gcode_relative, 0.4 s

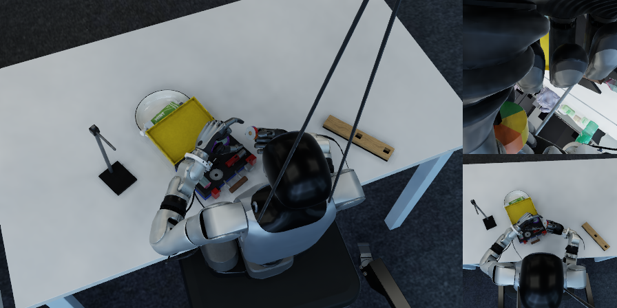R 278 -25 149, 16 58 80, 62 57 -54, 34, tips -39 71 131, -38 118 130, -32 75 77, -47 78 73, -57 80 60. L 275 18 169, -12 -95 -29, 77 -27 58, 51, tips 10 66 135, 8 131 131, 14 82 77, 29 84 75, 42 84 66. Camera -418 243 1305, 49 -14 -86, -28 -96 0

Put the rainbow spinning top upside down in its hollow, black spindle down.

T1 G91 G1 X-1.7 Y1.3 Z2.6 A1.6 B0.5 C-0.1 S0.0
T2 G91 G1 X0.0 Y0.0 Z0.0 A0.0 B0.0 C0.0 S55.2
